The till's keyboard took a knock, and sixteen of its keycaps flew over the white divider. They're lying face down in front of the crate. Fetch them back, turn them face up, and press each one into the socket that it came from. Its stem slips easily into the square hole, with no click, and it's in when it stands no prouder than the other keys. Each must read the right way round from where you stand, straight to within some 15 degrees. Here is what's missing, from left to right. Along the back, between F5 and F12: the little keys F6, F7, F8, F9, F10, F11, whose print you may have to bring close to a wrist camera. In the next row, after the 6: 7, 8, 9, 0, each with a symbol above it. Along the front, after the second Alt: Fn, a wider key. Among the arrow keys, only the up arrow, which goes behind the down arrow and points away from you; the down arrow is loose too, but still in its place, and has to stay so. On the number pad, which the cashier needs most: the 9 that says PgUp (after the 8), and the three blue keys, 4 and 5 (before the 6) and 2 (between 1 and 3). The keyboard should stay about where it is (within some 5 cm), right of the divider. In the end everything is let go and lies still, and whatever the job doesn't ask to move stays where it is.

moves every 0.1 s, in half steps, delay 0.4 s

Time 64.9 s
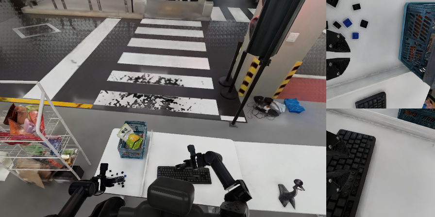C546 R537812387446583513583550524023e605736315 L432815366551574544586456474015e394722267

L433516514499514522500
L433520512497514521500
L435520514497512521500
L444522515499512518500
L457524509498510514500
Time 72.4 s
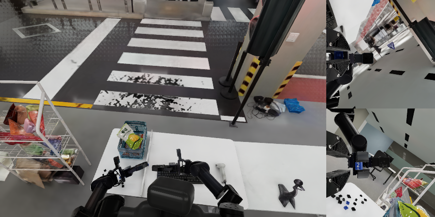C546 R488777371400501494497579561023e596744310 L481774377592480533505421439015e413744281

R496498501516500501500 L498502498486500498490
R496496503531500503500 L500504498469500499490
R496496501535500503500 L499504496465502499490
R496500501535500503500 L499502496467502497490
R496498499535500503500 L499504496465500497490
R494500499533500503500 L499506494465500499490
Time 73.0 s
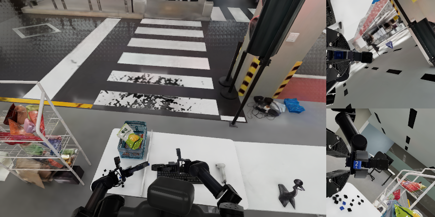C546 R487776371400501494496574567023e596744310 L481773377592481535503416445015e413744281

R496498499533500503500 L497504494465500499490
R496498501535500503500 L499504496465500497490
R496498501535500503500 L499504496465502497490
R494500501535500503500 L497506496465500499490
R494500501533500503500 L496504501465500499490
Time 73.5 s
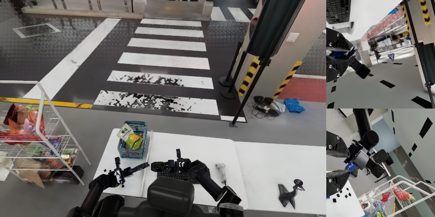C546 R486776372400501494495548587023e595745309 L481774376591491540501403475015e410742280

R496500503533500503500 L497506496465500497490
R492500501518500501500 L496506499480500499490
R488502500 L498506498
R490500498
R492500499
